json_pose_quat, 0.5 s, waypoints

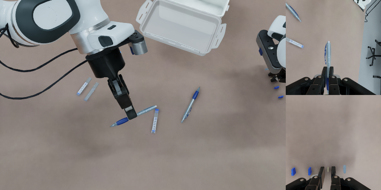R 443 -423 15, 0 -1 -100, 98 18 0, 17. L 258 19 156, -61 -38 -70, -70 -16 70, 8. Camera 0 -3 799, 43 -1 -90, 0 -100 1
{"right": {"position": [0.443, -0.423, 0.015], "rotation": [0.000, 0.641, 0.767, -0.003], "gripper": 0.017}, "left": {"position": [0.258, 0.019, 0.156], "rotation": [0.362, 0.747, -0.539, -0.145], "gripper": 0.008}}

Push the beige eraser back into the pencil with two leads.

{"right": {"position": [0.444, -0.430, 0.024]}, "left": {"gripper": 0.005}}
